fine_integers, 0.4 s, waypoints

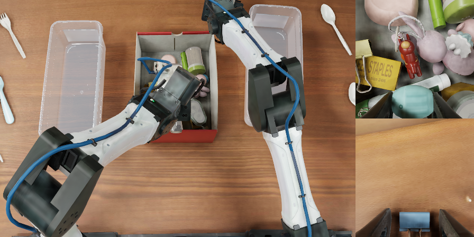R 649 -131 14, 69 -17 -70, -25 -97 -1, 43. L 347 19 50, 49 -10 -87, -5 -100 8, 34. Camera 26 10 906, 31 0 -95, -1 -100 0
64857,-13072,1358,27948,-3526,11747,4269,34689,1879,5015,29485,-443,7770,3406

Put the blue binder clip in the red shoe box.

64690,-13035,793,27950,-3455,11606,0,34448,1868,4636,29488,-562,7644,4603
